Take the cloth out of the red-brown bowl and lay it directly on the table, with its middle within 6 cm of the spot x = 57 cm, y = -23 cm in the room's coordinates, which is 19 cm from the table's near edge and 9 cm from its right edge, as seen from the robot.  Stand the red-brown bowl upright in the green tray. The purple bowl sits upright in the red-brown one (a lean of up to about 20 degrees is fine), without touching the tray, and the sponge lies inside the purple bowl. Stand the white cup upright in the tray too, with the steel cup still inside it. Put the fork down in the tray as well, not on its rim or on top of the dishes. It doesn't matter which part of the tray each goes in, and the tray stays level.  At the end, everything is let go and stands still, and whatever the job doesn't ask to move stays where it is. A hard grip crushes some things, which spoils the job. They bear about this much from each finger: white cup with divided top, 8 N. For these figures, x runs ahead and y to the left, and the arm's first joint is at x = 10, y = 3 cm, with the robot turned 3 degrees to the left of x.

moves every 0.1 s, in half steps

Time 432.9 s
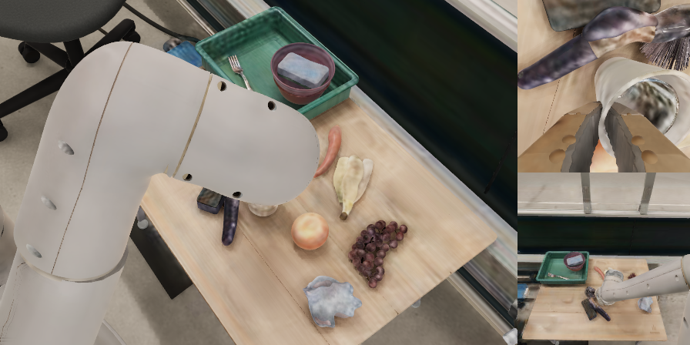C554 R500740409511598519448522417014e485596339

R501502498498502499495
R500502497497500500495
R501502498499500502495
hold
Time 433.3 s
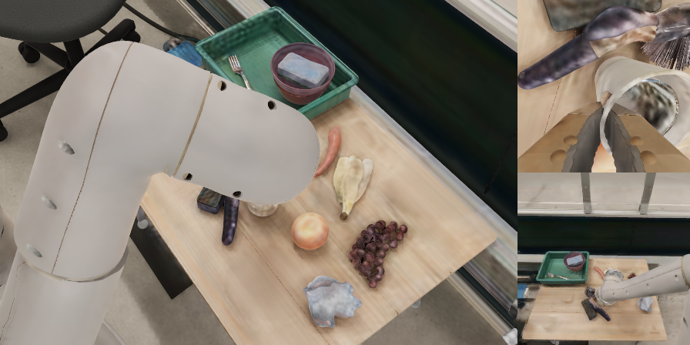C554 R500740409511598518448522417010e485596339

hold
hold
R501496498
R501490498
R501480498
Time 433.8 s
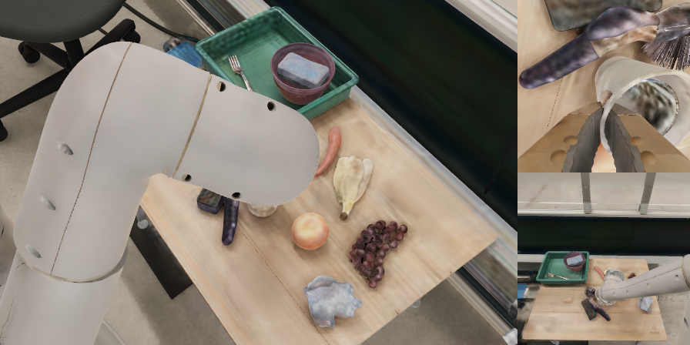C554 R500740408510598518448521417010e484596339

R502470501
R502478504
R500490503
R499498502
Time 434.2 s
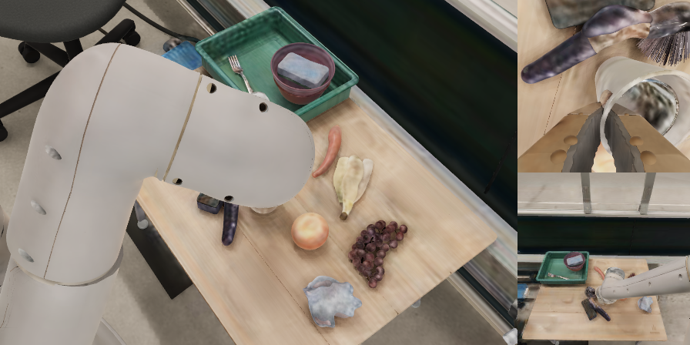C554 R500737409511598518448521418010e482594336

hold
R499474502
R499450502
R503416517
R503398527
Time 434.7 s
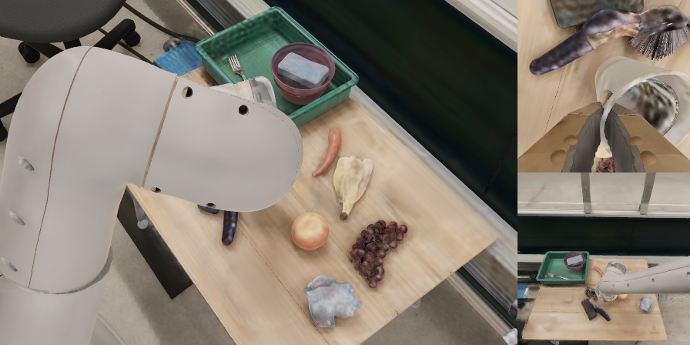C554 R500725410510598517448520417010e479590333

R503402561
R502416583
R497444606
R500462613
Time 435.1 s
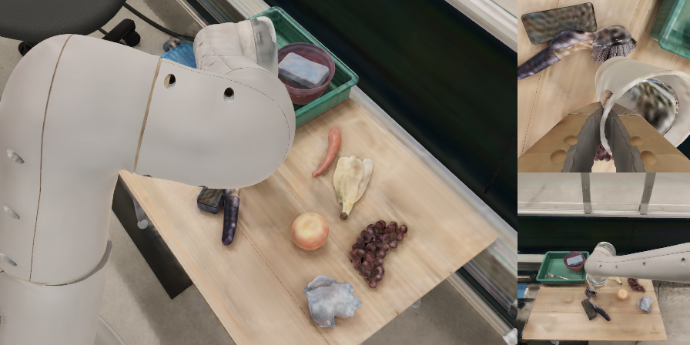C554 R501710427511598518447521418010e477589337

R496484618
R498494619
R498498619
R498498619
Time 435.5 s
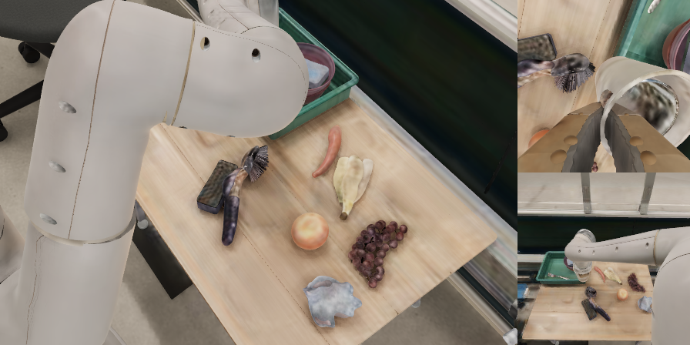C554 R501708451511598518448522418010e482595355

R495498620
R495500620
R497500621
R498500619
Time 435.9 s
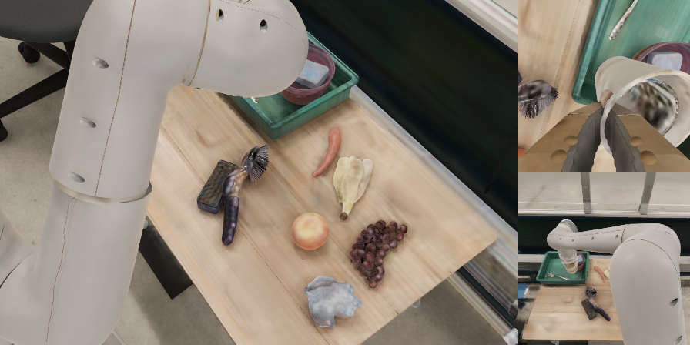C554 R501707475511598519447522418010e483602376

R496498618
R495500620
R495506620
R494514619
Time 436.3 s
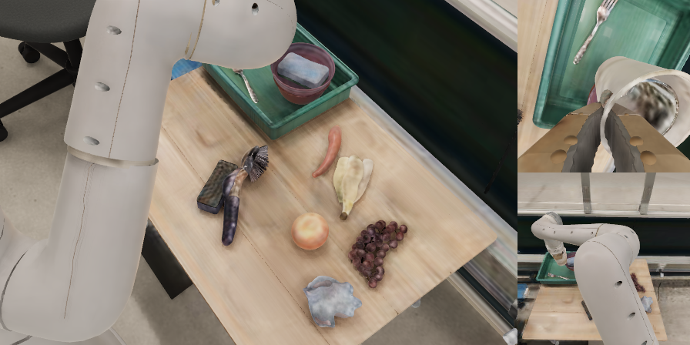C554 R502706499511598519447522418010e480613396

R495538610
R495558603
R495584575
R495600558
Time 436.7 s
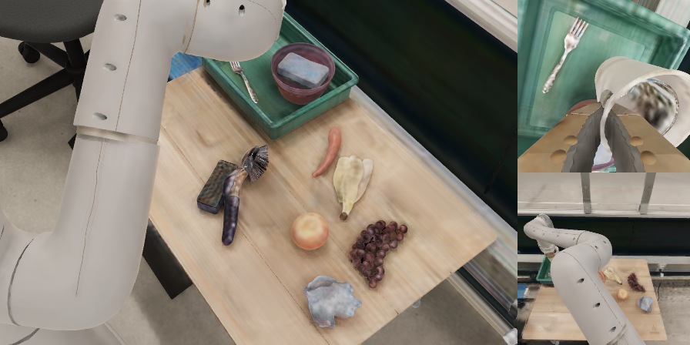C554 R501719517511598519448522418010e476628414

R497598532
R496590516
R498568506
R498554503
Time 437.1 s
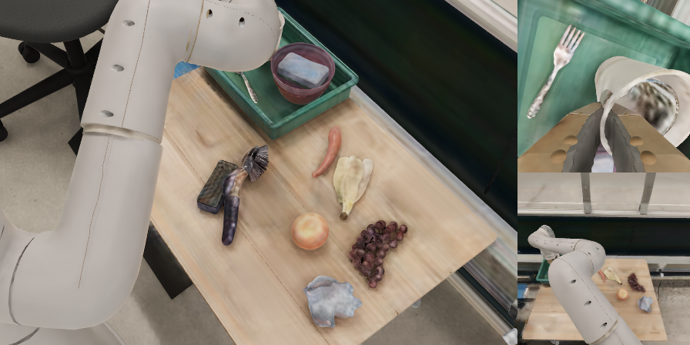C554 R501735521511598518448521417010e476638420

R499538502
R498528499
R497514500500500500527
R497504500500500500527
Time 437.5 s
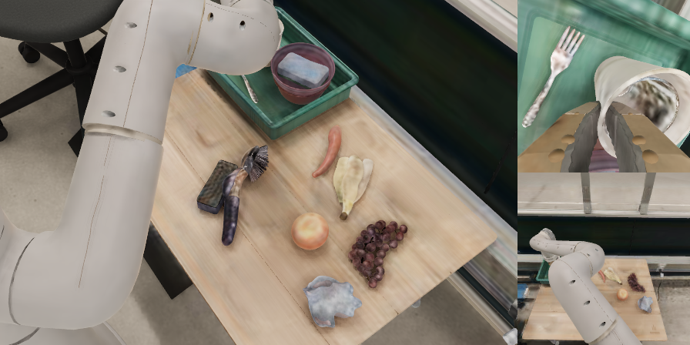C554 R501739521511598519448522417026e476640421

R497502500500500500517
hold
hold
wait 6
R500476500
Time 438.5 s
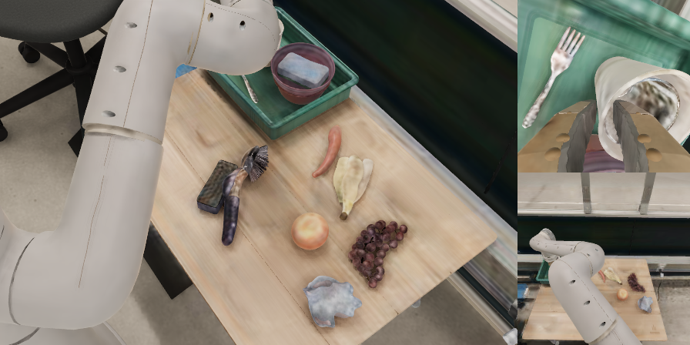C554 R501739521511598518448521417035e476639420

R500452500
R503418490
R504396481
R512406439501498498535
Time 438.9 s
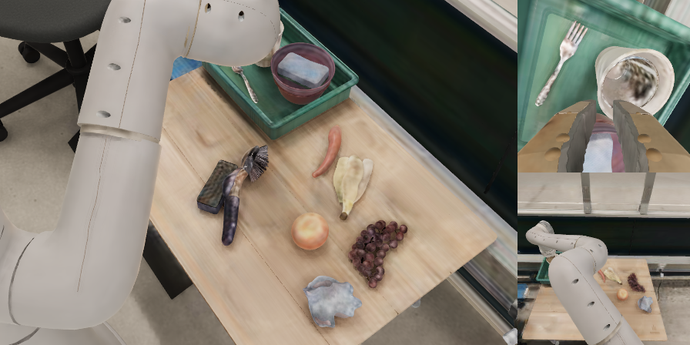C554 R501725517511598518448521417042e477631415

R518426402501500498535
R523444389500502500521
R523454393
R516468416
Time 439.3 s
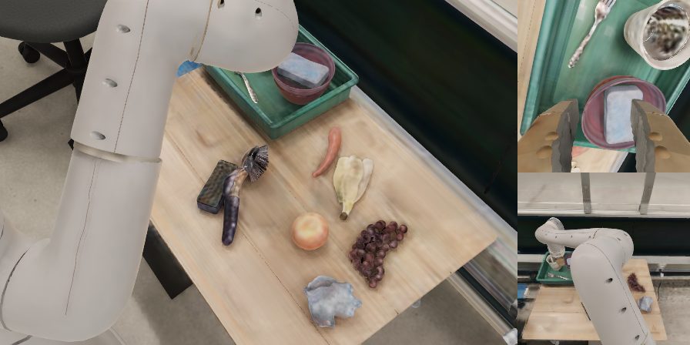C554 R504715496511598518448521417069e482616397

R515474434
R506486467
R505492489
hold
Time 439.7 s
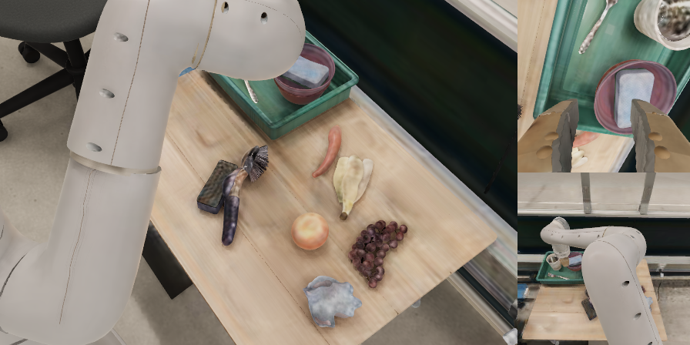C554 R506713490511598518448521417069e484612390

hold
hold
hold
hold
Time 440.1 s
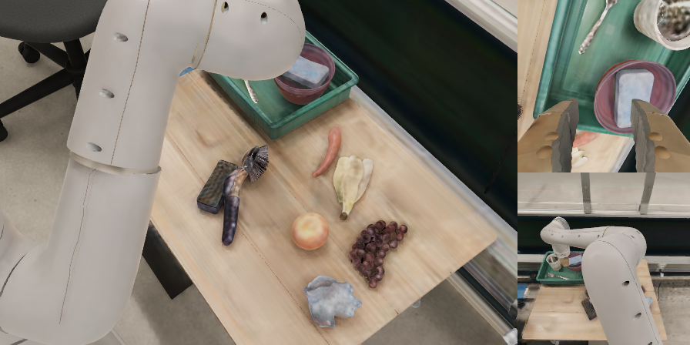C554 R506713490511598518448521417069e484611390

hold
hold
hold
hold
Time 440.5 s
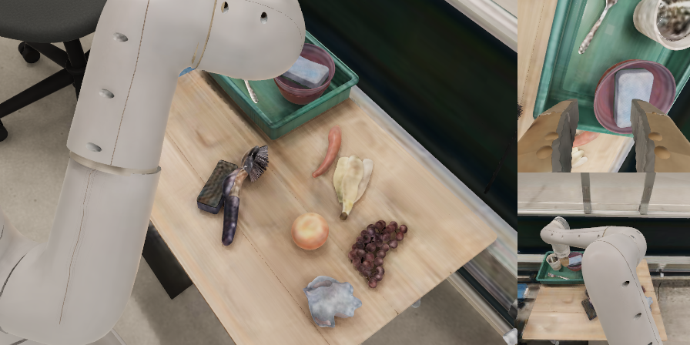C554 R506713490511598518448521417069e484611390

hold
hold
hold
hold
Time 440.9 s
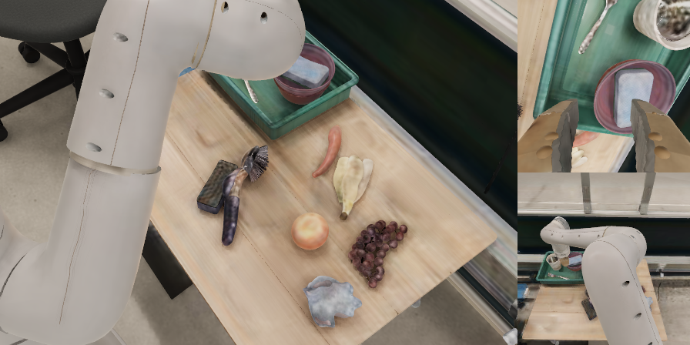C554 R506713490511598518448521417069e484611390

done
